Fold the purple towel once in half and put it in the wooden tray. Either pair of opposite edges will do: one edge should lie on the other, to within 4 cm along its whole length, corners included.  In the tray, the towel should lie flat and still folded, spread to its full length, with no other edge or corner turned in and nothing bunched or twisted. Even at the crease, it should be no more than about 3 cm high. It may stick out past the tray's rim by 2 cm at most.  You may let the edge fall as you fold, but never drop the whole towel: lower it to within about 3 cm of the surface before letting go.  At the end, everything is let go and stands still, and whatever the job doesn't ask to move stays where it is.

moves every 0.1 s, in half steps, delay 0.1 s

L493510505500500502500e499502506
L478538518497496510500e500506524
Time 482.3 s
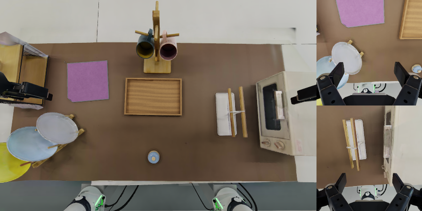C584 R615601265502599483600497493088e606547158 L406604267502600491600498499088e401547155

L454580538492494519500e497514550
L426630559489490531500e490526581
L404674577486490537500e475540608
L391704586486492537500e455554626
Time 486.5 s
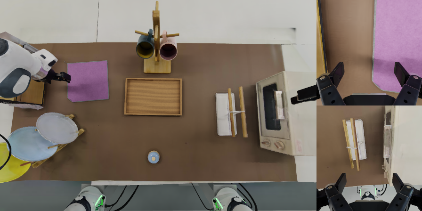C584 R615601265502599483600497493088e606547158 L367675301483599498598517511088e362578187

L499512494500502502462
L498514496500502502463
L498518496500500502478
L498520500500500502493
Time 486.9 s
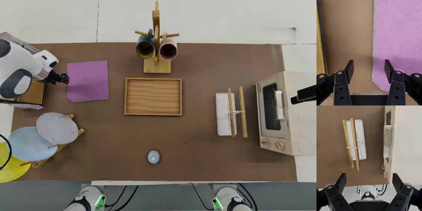C584 R615601265502599483600497493088e606547158 L367676300482598498598518510054e361578187

L498522502
L498524504
L499528506
L501528508
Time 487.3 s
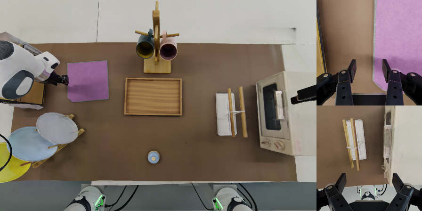C584 R615601265502599483600497493088e606547158 L367678299481598497598519509050e361578187

L503530510
L503532512
L505532515
L505534515
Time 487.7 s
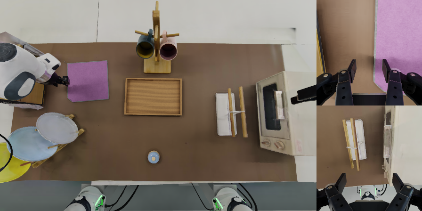C584 R615601265502599483600497493088e606547158 L366679298481598496598520509050e361578187

L506536517
L506536517
L506536517
L506536517
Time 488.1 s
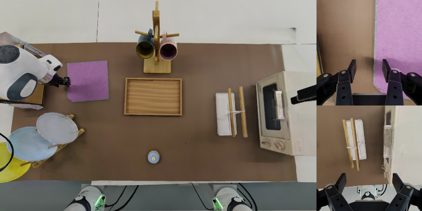C584 R615601265502599483600497493088e606547158 L366682298481598497598519509050e361579188

L508534517
L508536517
L508536517
L506534517
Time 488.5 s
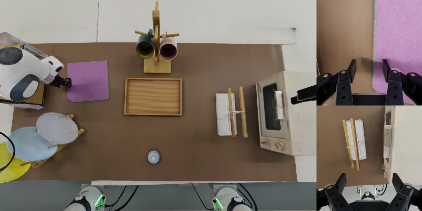C584 R615601265502599483600497493088e606547158 L366685298481598497598519509050e360580188

L506536517
L506536517
L506538517
L506544517
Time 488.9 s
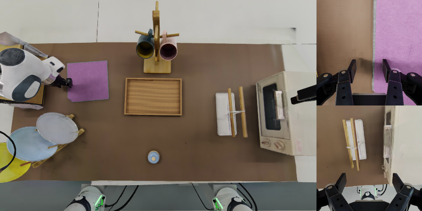C584 R615601265502599483600497493088e606547158 L366686298481598497598519509050e360580189

L500500500500500500500
hold
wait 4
L500502500500500500460
L500502500500500500460
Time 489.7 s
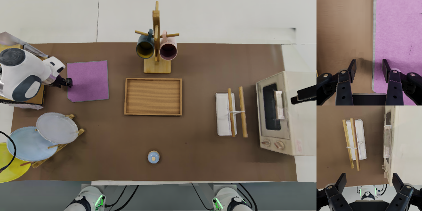C584 R615601265502599483600497493088e606547158 L366686298481598497598520509050e360580189

L500500500500500500460
L498502498500500500465
L498502498500500500480
L500502498500500500490
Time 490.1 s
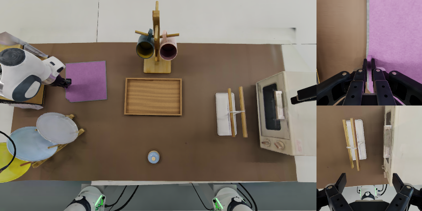C584 R615601265502599483600497493088e606547158 L366686298480598497598520509008e360580189

L504474500500500500492
L508448501500500500492
L526412503500500500492
L544382502
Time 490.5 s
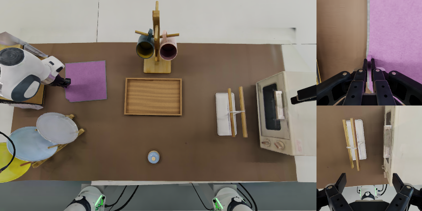C584 R615601265502599483600497493088e606547158 L367682299480598498597520510008e362578188

L570374503
L586378504
L606402508498502496492
L617422512499500494492
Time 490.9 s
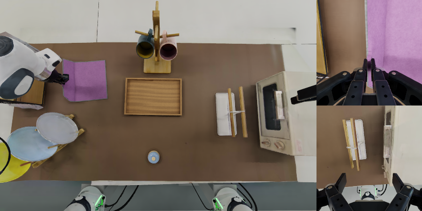C584 R615601265502599483600497493088e606547158 L376667299480598498597520509008e366573186

L629452515499498492492
L635472517499496492492
L639496518497496492492
L639514518497494492492
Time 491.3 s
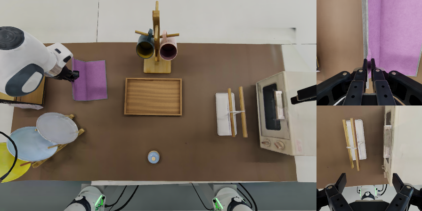C584 R615601265502599483600497493088e606547158 L395660300481598500598519508008e373571188

L625536520497494490492
L610554523497494488492
L584562520497496490492
L564570520495496489492
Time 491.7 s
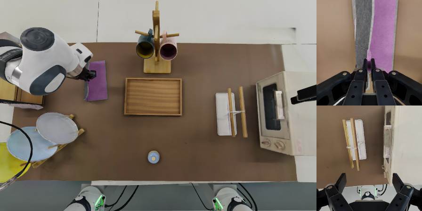C584 R615601265502599483600497493088e606547158 L413662301482598500598518509008e379572192

L538556520497496492492
L522534526499496494492
L511514527503496494492
L507504529
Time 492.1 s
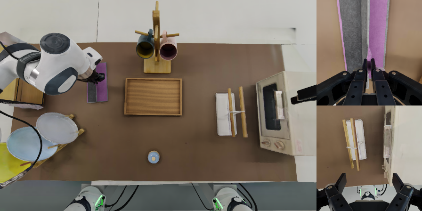C584 R615601265502599483600497493088e606547158 L418669300485599497598515509008e379576195

L507502527
L508502525
L508504521
L511506515
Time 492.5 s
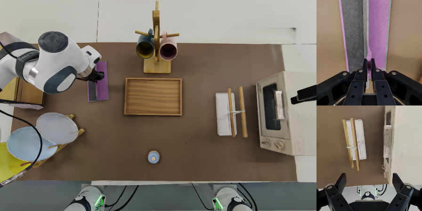C584 R615601265502599483600497493088e606547158 L418669302485599499598515511008e379577196

L509506509
L506504503
hold
L498496496
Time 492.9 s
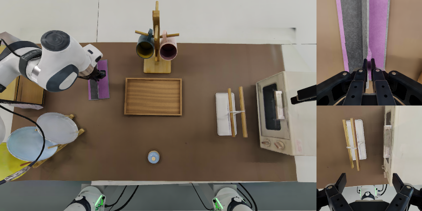C584 R615601265502599483600497493088e606547158 L419670304487599499599513511008e379579198

L496494496
L494494495
L495496493
L495496493
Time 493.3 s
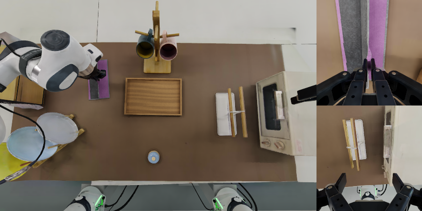C584 R615601265502599483600497493088e606547158 L420670304487599499599513511008e379579198

L495498493
L495496493
L494496495
L494498495
